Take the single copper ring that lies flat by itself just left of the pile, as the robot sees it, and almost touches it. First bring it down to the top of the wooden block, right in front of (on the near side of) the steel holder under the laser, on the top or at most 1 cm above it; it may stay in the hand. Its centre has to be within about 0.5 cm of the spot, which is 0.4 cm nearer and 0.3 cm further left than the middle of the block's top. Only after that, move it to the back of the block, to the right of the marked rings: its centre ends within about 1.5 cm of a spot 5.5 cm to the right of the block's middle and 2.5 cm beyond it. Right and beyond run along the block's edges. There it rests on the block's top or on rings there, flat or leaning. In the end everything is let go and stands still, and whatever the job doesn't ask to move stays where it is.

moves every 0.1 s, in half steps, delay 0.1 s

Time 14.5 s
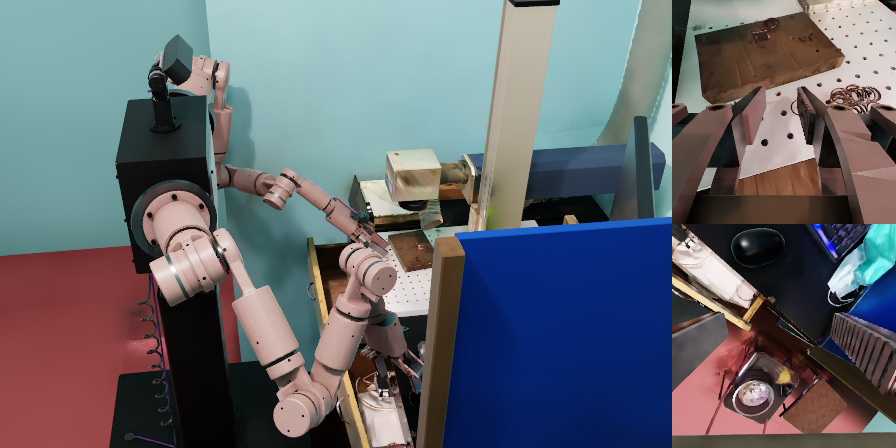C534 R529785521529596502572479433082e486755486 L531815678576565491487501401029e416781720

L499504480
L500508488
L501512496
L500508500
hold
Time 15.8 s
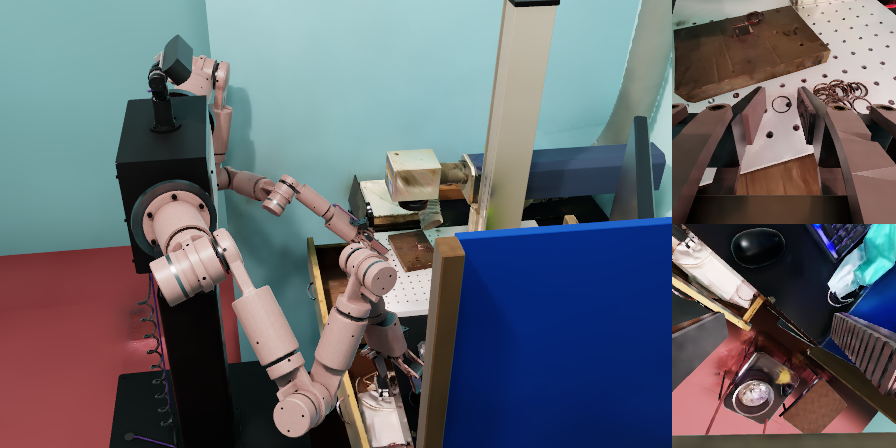C534 R529785521529596502572479433082e486755486 L530818674576565490487501401029e416781718

L500506500
L500506502
L500506502
L500500500
L500500500
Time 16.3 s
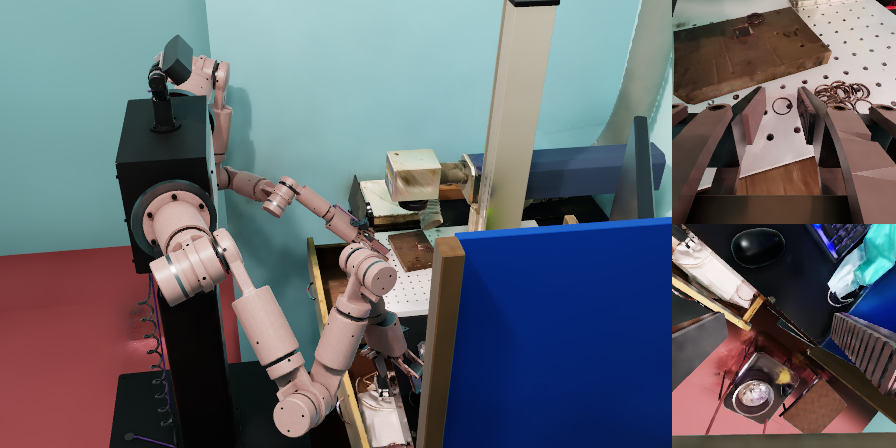C534 R529785521529596502572479433082e486755486 L531818674576564490487501401029e416781718

hold
hold
L500500500500500500479
L500502500500500500479
L500500500500500500487
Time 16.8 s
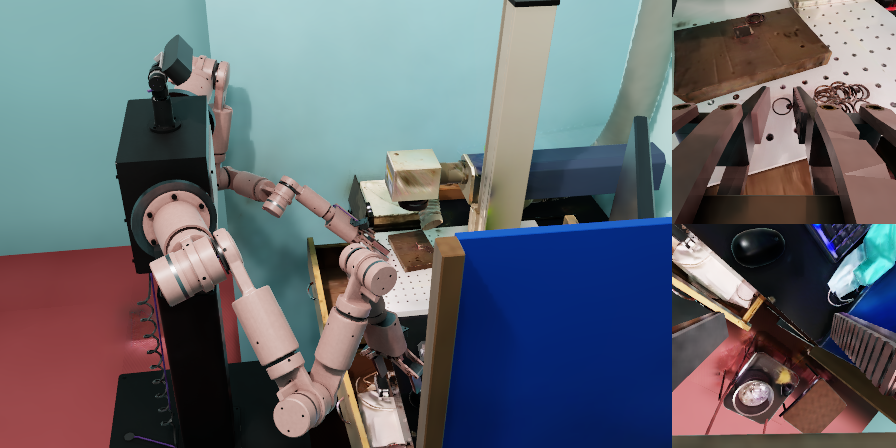C534 R529785521529596502572479433082e486755486 L531818674576564490487500401015e416781718

hold
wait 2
L500492500
L500482500
L500466500
L500454498
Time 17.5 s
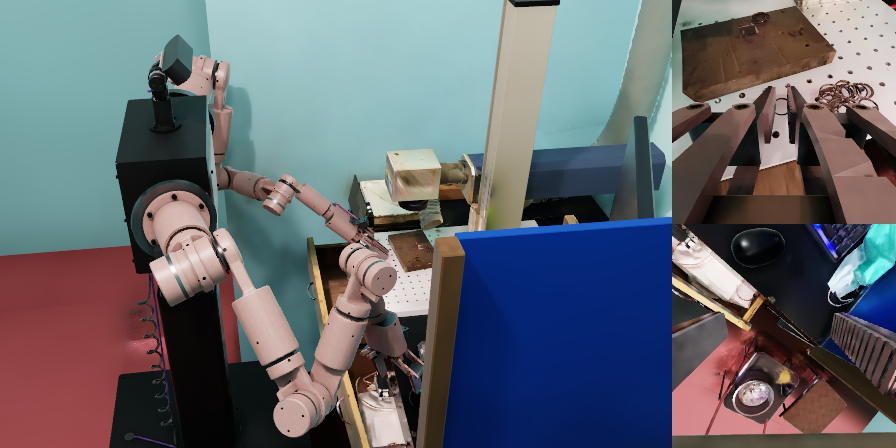C534 R529785521529596502572479433082e486755486 L531816675576565491488501401010e416781718

L503470496
L502490498
hold
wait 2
L514494504499500496500
L525490509499500490500
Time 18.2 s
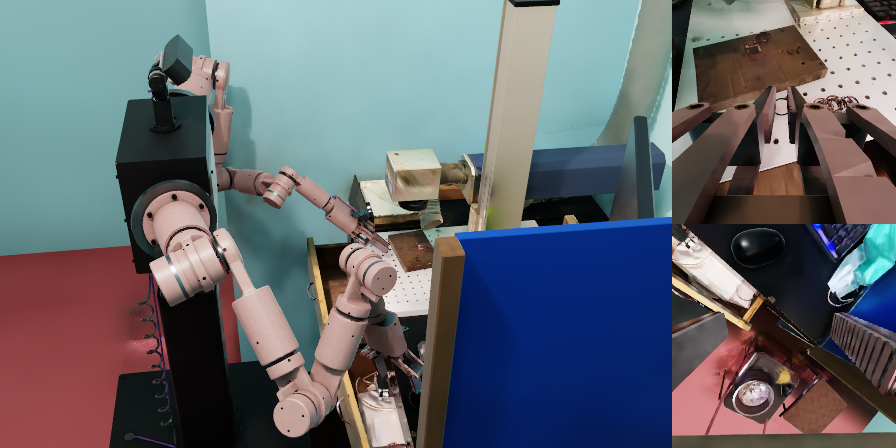C534 R529785521529596502572479433082e486755486 L531811675576564491487501401010e417781717

L540490518498500484500
L553490523499500480500
L555498528499500480500
L553502525497500477500
L541508522498498482500
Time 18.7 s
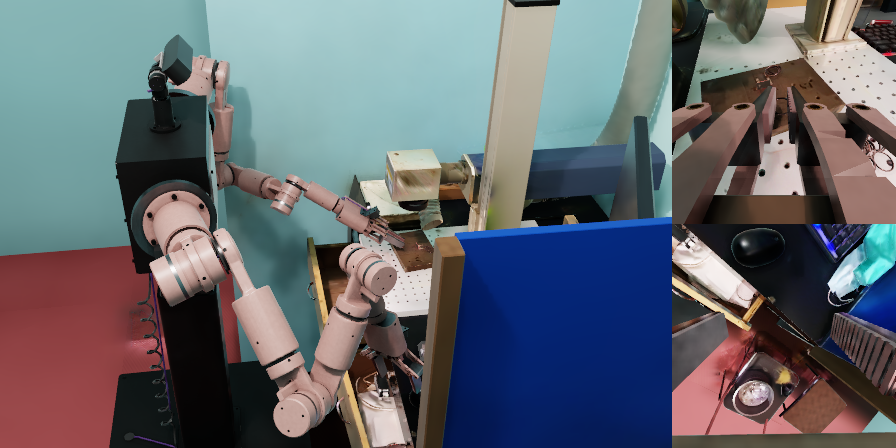C534 R529785521529596502572479433082e486755486 L543809679586550488487500401010e418781722

L528512516500500486500
L519512509499500490500
L513512508
L508508503
L504506503
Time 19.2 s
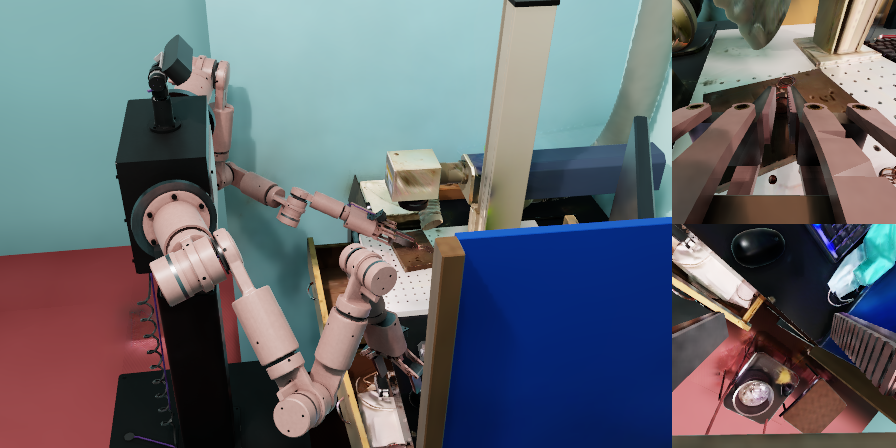C534 R529785521529596502572479433082e486755486 L549812682590542489487501401010e417781723

hold
hold
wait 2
L502496486
L504492470
L520490456
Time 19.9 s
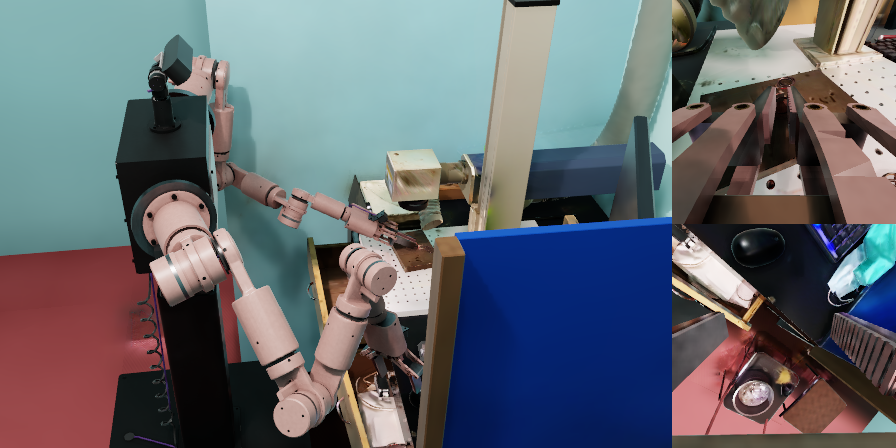C534 R529785521529596502572479433082e486755486 L550812680590541489487501401010e418780722

L533490448
L538494457
L536500471
L528504486
L519506495
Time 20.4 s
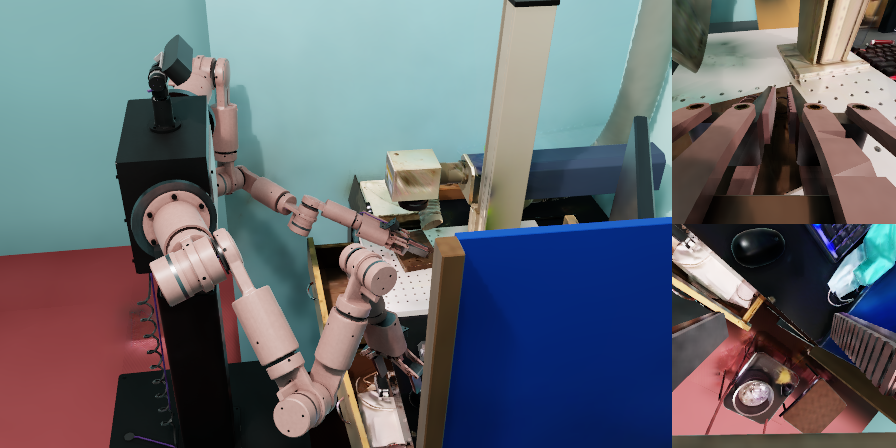C534 R529785521529596502572479433082e486755486 L558812670590542489487501401010e426778714

L512506500
L506504503
hold
hold
hold
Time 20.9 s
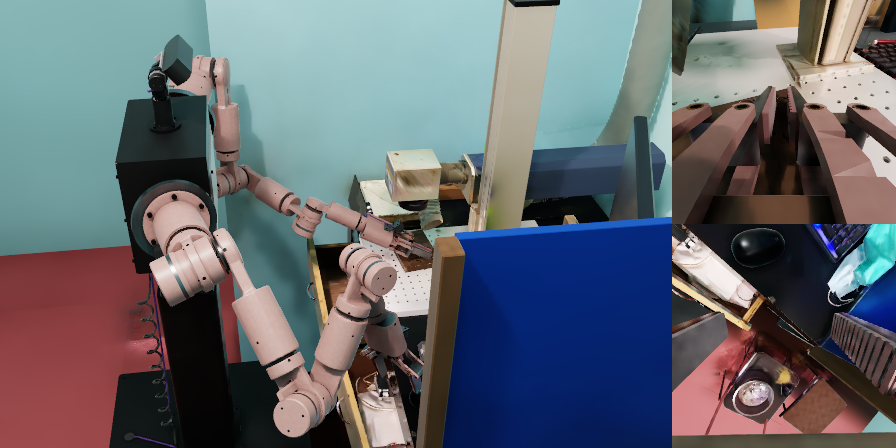C534 R529785521529596502572479433082e486755486 L560813670590541489487501401010e429777713

hold
L500500500500500500513
L500500500500500500513
L500500500500500500510
hold
hold
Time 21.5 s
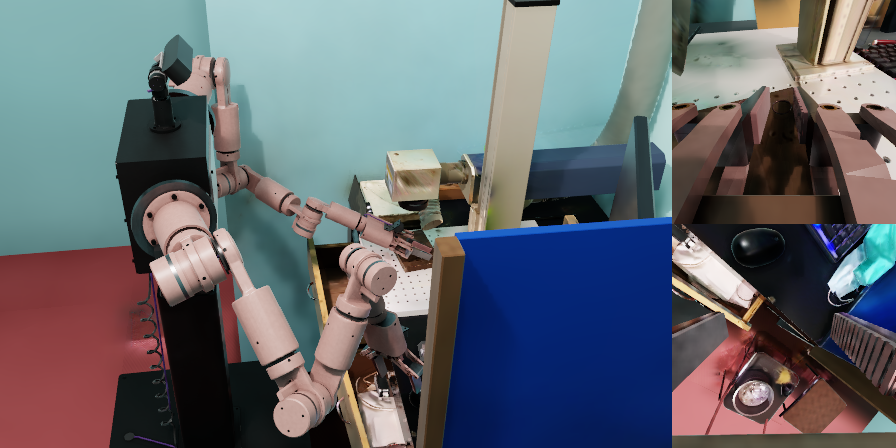C534 R529785521529596502572479433082e486755486 L560813670590541489487501401021e428778713

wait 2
L490492501
L482482502
L457474504
L438468508
L424474508
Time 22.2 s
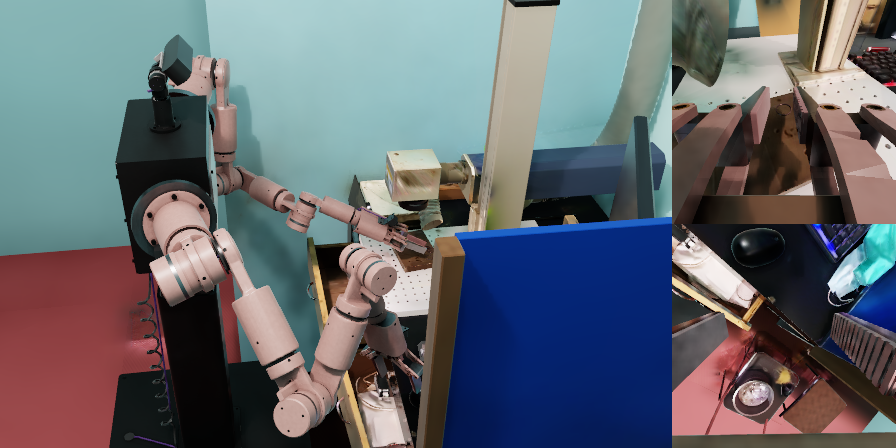C534 R529785521529596502572479433082e486755486 L555807671591540489488501401021e423779714

L418476507
L434486507
L455494504
L478500501
L494502501
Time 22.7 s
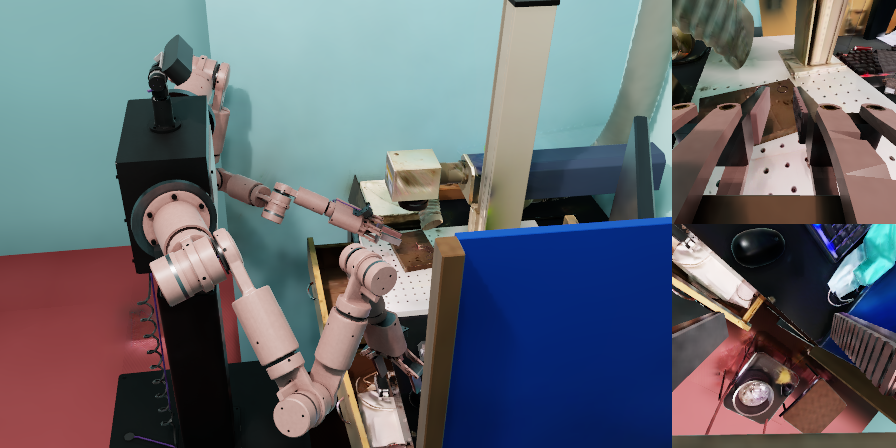C534 R529785521529596502572479433082e486755486 L539802673591541489488500401021e410781717

hold
hold
hold
hold
hold
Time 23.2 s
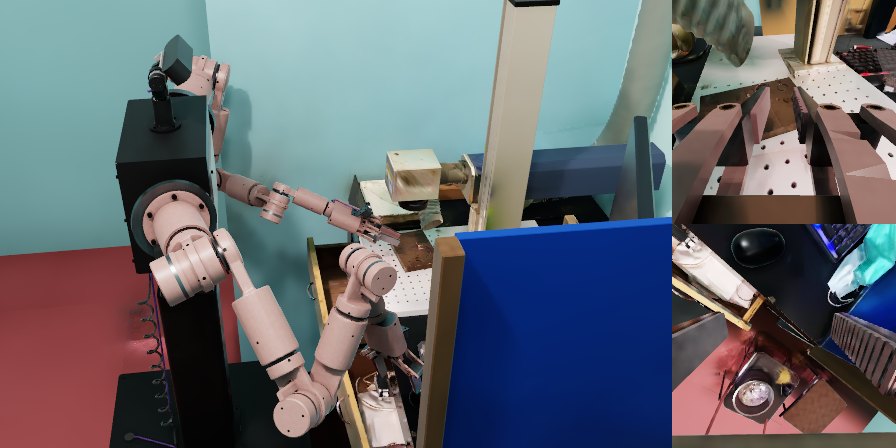C534 R529785521529596502572479433082e486755486 L538802673590541489487500401021e409781717

hold
hold
hold
hold
hold
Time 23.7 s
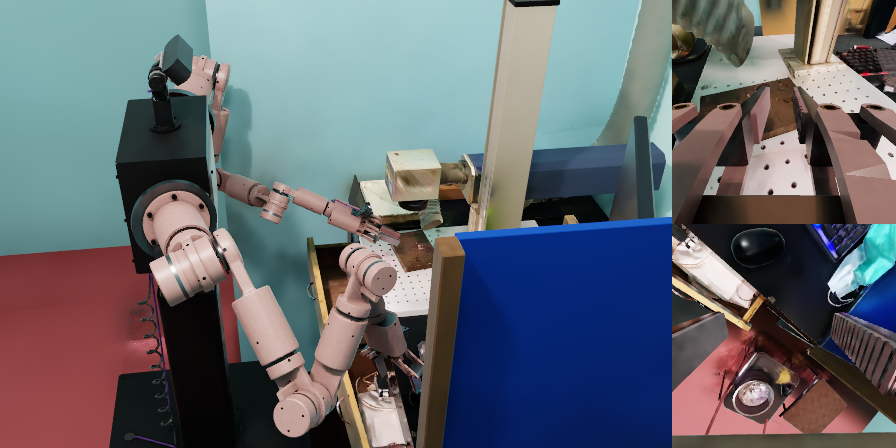C534 R529785521529596502572479433082e486755486 L538802673590541489487500401021e409781717

hold
hold
hold
hold
hold
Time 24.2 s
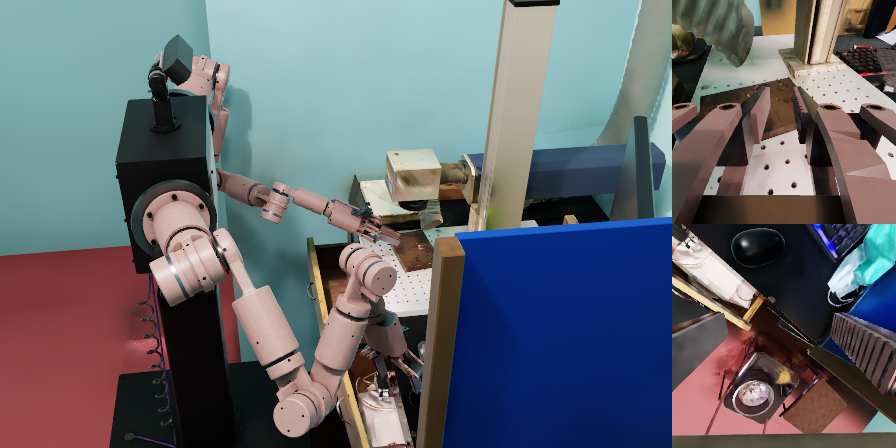C534 R529785521529596502572479433082e486755486 L538802673590541489487500401021e409781717

done
